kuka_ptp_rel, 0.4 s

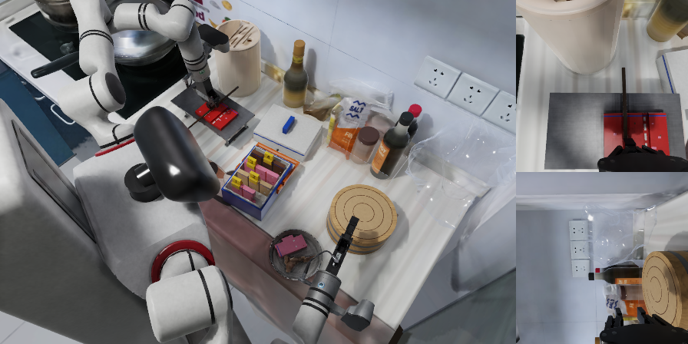R joints -13 80 -128 -99 -152 32 -80, 382 -187 161, 86 52 0, 0 0 -100, 28. L joints -23 -46 100 112 93 91 121, 278 358 117, 12 5 -99, 34 -94 0, 0. Camera 9 -397 978, 27 46 -84, 86 -50 0

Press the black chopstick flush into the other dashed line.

R: GRIP(28.0)
L: PTP_REL {A1 1.38, A2 -1.84, A3 1.23, A4 -0.22, A5 2.63, A6 -1.96, A7 0.83}
